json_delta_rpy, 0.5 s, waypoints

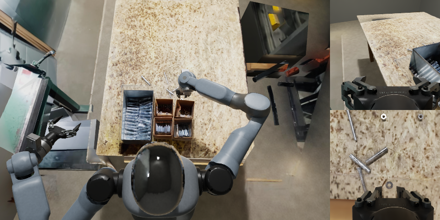R 506 -146 46, 9 0 -100, 0 -100 0, 31. L 307 448 272, 77 -32 -56, -39 -92 -1, 103. Camera 21 -11 1248, 32 -2 -95, -3 -100 1

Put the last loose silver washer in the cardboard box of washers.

{"right": {"position": {"x": -1.7, "y": -0.5, "z": -5.5}, "rotation": {"roll": -0.1, "pitch": 0.3, "yaw": -0.1}, "grip": 0.31}}
